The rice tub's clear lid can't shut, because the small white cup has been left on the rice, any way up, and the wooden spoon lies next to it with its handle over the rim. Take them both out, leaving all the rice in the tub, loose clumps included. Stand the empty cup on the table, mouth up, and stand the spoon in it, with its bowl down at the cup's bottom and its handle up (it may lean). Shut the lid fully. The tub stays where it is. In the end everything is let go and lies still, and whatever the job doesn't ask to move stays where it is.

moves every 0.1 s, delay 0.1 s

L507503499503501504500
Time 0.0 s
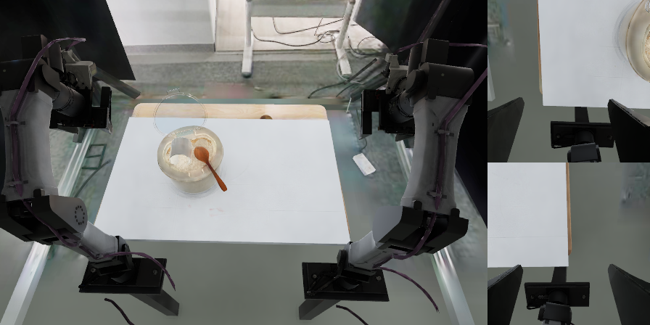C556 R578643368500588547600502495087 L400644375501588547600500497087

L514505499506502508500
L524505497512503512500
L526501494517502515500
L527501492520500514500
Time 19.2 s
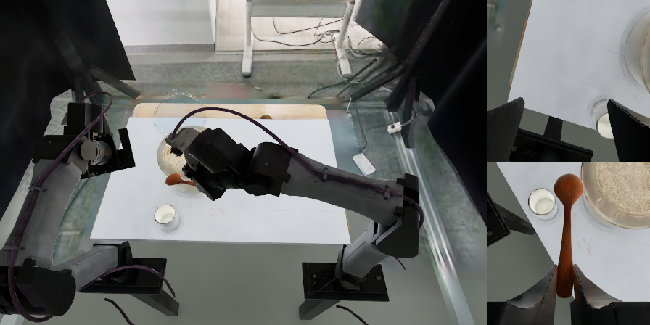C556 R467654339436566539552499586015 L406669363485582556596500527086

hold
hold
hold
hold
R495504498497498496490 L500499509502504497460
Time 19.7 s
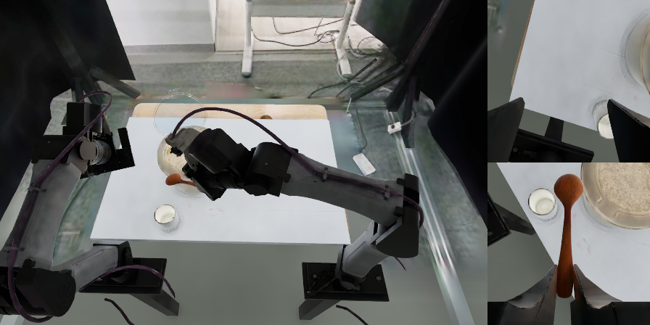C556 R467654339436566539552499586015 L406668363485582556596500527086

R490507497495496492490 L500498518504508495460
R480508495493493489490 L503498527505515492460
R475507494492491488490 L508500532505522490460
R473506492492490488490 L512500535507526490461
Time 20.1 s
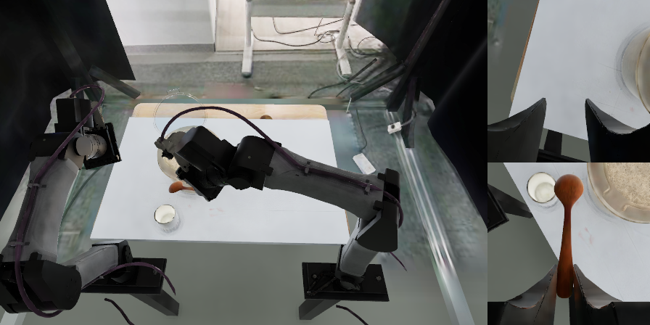C556 R464659338446579530548498588015 L403666371491577563598494521019

R472506492491489488490 L514500535508528490481
R472509492492489488490 L516499534510528491500
R471513492492490490490 L516498534511528491500
R476522494494492493490 L516497533512528492500
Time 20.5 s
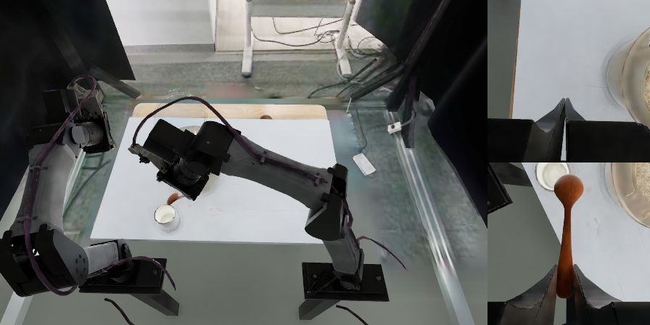C556 R457664338460590517540500592015 L403665384511569572599486498000

R480528497496495497490 L515497533513527493500
R486530498497496498490 L515497532514527495500
R488532498498497498490 L516496530514526495500
R492540498498498495490 L515497529515525496500
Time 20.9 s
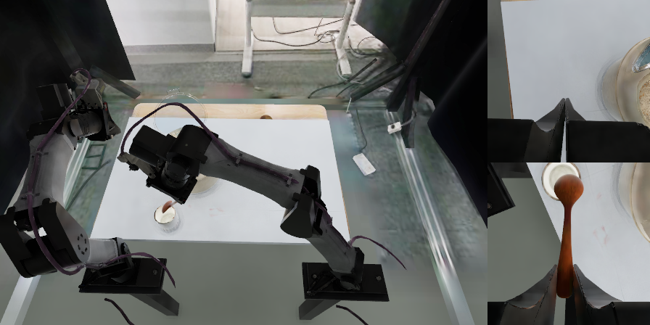C556 R451672338462591513537502593015 L404664396529557577596485475000

R492544498497498494490 L514496529515525497500
R495533498498499495490 L515497528515524497500
R498520497499499497490 L516498527515524498500
R499509497 L523498524514524498500
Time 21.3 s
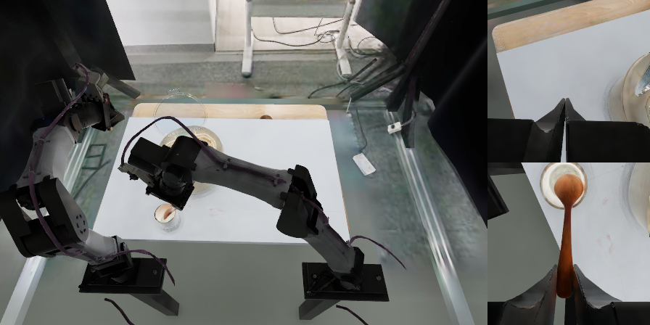C556 R450682339466593511536502593015 L405662408545542579589492454000

R499505497 L530499522512524497500
R500503497 L541500519509524497500
R500503497 L550501515506524496500
R500501498 L542502508503519496500
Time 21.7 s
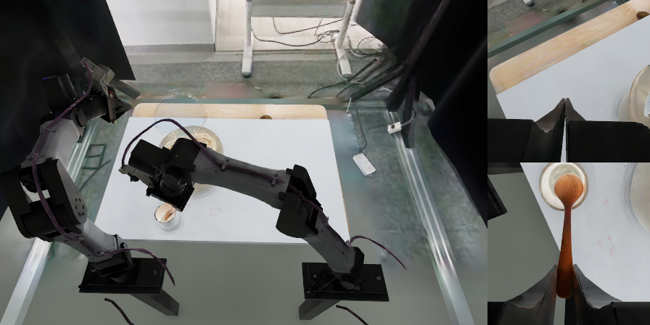C556 R450683339466593511536502593015 L413661416559532574578499438000

L538502505501516496500
L536502504500514496500
L538502504500514496500
L532504502500512496500
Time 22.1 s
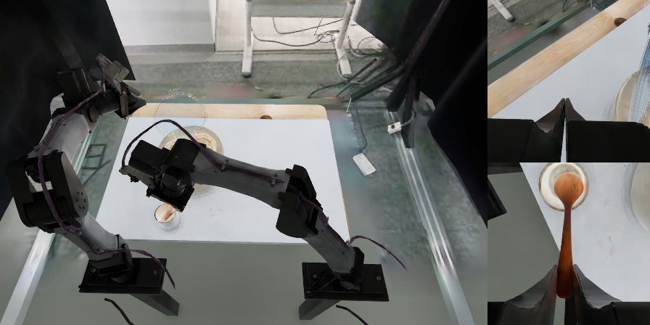C556 R450683339466593511536502593015 L422660418568529567570500429000

L527505501499510497500
R500499499 L525505500498509497500
R500499499 L524505500497509496500
L522505500497509496500
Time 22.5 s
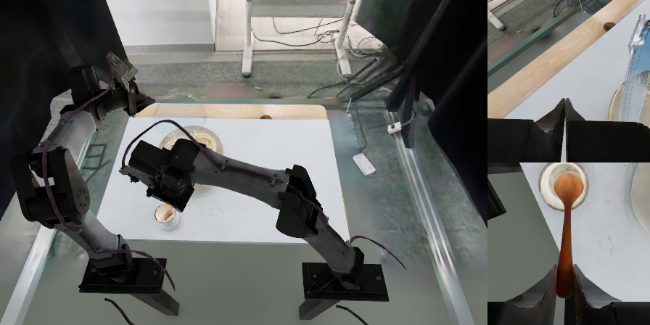C556 R450684339466593511536502593015 L428660419572527564566501425000

R500498499 L520506500497508496500
R500498499 L520506499498508497500
R500498499 L520505498498508497500
R500498499 L519505498497507497500
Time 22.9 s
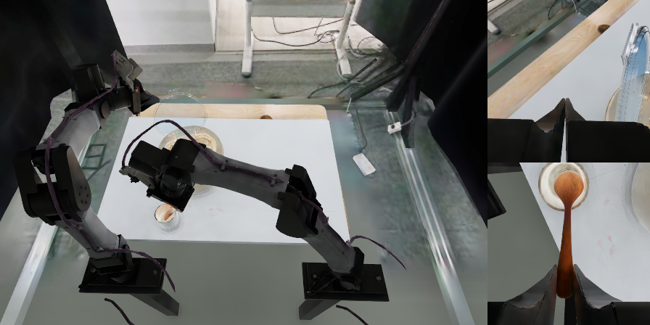C556 R450684339466593511536502593015 L431660420574527561563501423000

R500498499 L516505498497506497500
R500498499 L513505498497506497500
R500498499 L511506497497505497500
R500498499 L511507497497505497500
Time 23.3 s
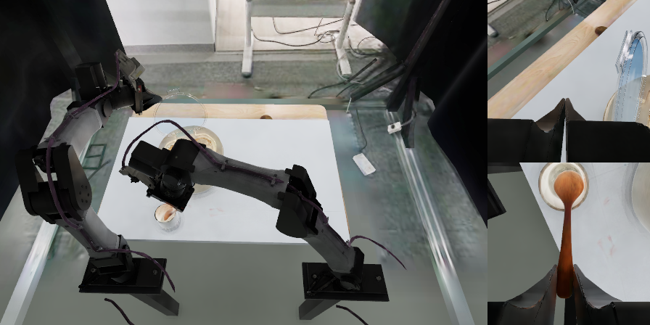C556 R450684339466594511536502593015 L432660421575526560562501422000

R500498499 L511507496497505497500
R500498499 L511507496497505497500
R500498499 L509507496497504497500
R500498499 L506505497498503498500
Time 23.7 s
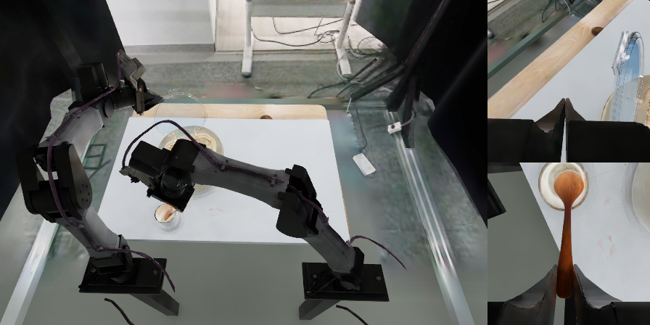C556 R450684338467594511536502593015 L434660420577526558560500420000

R500498500 L503503498
R499498500 L502503498
R499498500 L501503499
R499498500 L500503499
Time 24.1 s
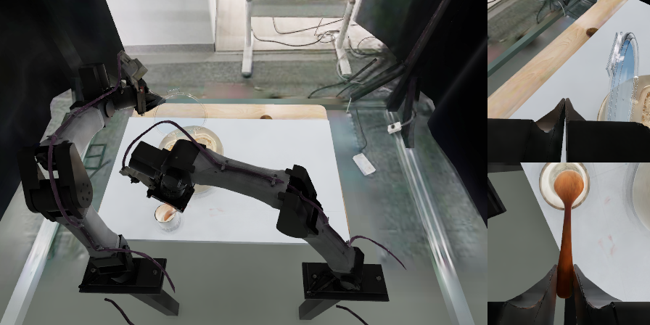C556 R450684338467594511536502593015 L435661420579525556558499419000

R499498500 L500503499
R499498501 L500503499
R499498501 L500503499
R499498501 L499503500
R499498501 L499503500
R499498501 L499503500
R499498501 L500502500
R499498501 L500502500
R499498501
R499498501
hold
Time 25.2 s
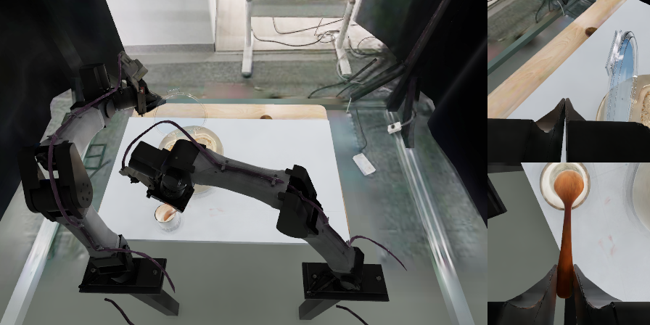C556 R450683338466593511536502593015 L435661420579526556558498419000

hold
hold
hold
R501501500500500499535 L504495488
R501501500500500499536 L508490476
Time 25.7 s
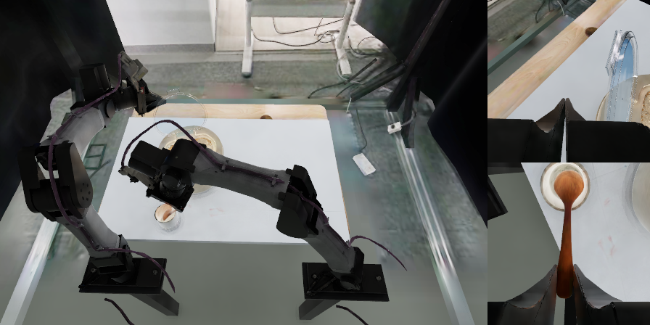C556 R449683338466593511536502593021 L435662419579526556558497419000

R501502500500500499528 L512481465
R501503500 L513468460503499500500
R501503500 L510470469504499500500
R508491498500500500537 L510478468
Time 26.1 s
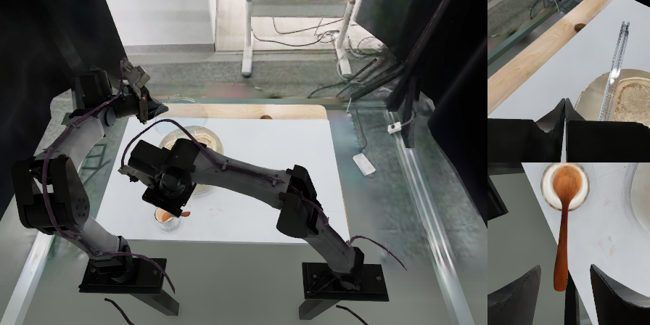C556 R449683338466593511536502593050 L439658408579526555558498418000

R513478495500500502537 L511488464
R514475495501500503521 L511490467
R520468494502500505500 L510490470499498502500
R526469493502500505500 L509494472497497503500
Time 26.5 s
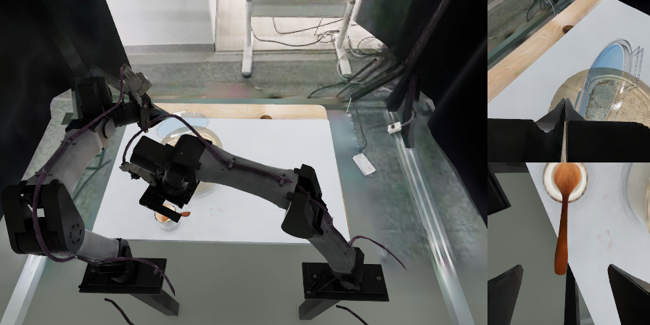C556 R453675337463592512536502593087 L443656398579527555558497418000

R529470493502500505500 L510498470496496504500
R520480495501500504500 L506496479499496503500
R522483496502500506500 L504497482498495505500
R527486497502500506500 L503502483495494506500
